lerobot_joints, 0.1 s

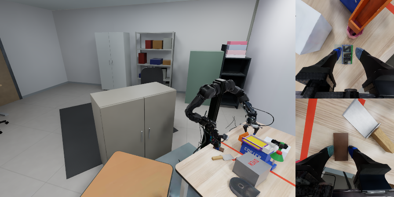R joints -17 30 -40 96 22 -23 -36, 165 -106 15, 41 12 -90, 30 -95 0, 40. L joints -23 -61 60 79 -40 -27 16, 260 208 64, 30 -41 -86, -82 -58 -1, 40. Camera 590 -1112 843, -76 52 -39, 56 83 0
{"right_j1.pos": -16.9, "right_j2.pos": 30.4, "right_j3.pos": -39.6, "right_j4.pos": 96.3, "right_j5.pos": 21.9, "right_j6.pos": -22.7, "right_j7.pos": -35.7, "right_grip.pos": 42, "left_j1.pos": -23.0, "left_j2.pos": -60.9, "left_j3.pos": 60.4, "left_j4.pos": 79.1, "left_j5.pos": -39.8, "left_j6.pos": -27.2, "left_j7.pos": 16.1, "left_grip.pos": 42}

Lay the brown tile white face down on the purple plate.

{"right_j1.pos": -16.9, "right_j2.pos": 30.4, "right_j3.pos": -39.6, "right_j4.pos": 96.3, "right_j5.pos": 21.9, "right_j6.pos": -22.8, "right_j7.pos": -35.7, "right_grip.pos": 35, "left_j1.pos": -23.0, "left_j2.pos": -60.9, "left_j3.pos": 60.4, "left_j4.pos": 79.1, "left_j5.pos": -39.8, "left_j6.pos": -27.2, "left_j7.pos": 16.1, "left_grip.pos": 42}
